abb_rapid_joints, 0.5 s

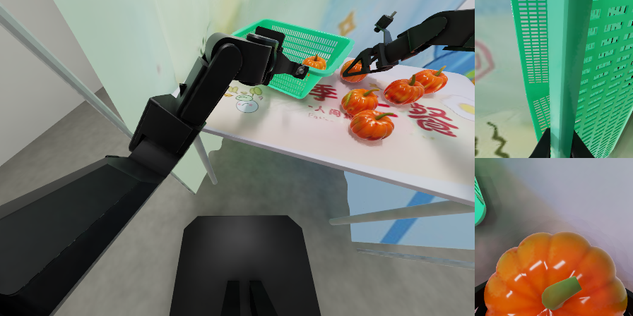R joints 79 132 -50 -51 -116 30 40, 723 -398 24, 46 36 -81, 43 -89 -16, 87. L joints 53 -3 -40 100 -28 -60 -48, 653 -70 104, 86 -40 -32, -25 21 -95, 13. Torso joints 200. Base. Camera 218 28 288, 50 0 -87, -1 -100 0
T_ROB_R: MoveAbsJ [78.6,132.1,-50.5,-51.2,-116.2,30.4,39.5], vmax, fine, tool0;
T_ROB_R: g_MoveTo 86.6;
T_ROB_L: MoveAbsJ [53.3,-2.8,-40.1,99.5,-27.8,-60.1,-48.0], vmax, fine, tool0;
T_ROB_L: g_MoveTo 12.8;
Set_torso [200.0];
Set_base [0.0,0.0,0.0];

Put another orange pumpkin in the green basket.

T_ROB_R: g_MoveTo 76.9;
T_ROB_L: g_MoveTo 8.6;
